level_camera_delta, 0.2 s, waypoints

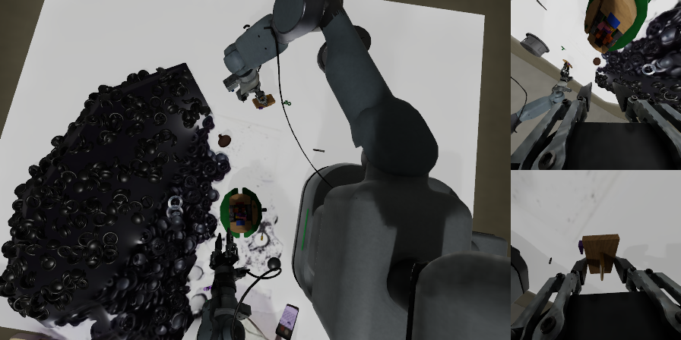R 38 1052 436, 33 94 -10, -43 24 87, 47. L -101 821 -112, -9 68 73, -77 42 -48, 38. Camera 1187, 0 99 12, 100 0 0

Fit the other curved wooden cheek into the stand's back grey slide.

R481477440487513502456 L500500499500500500499
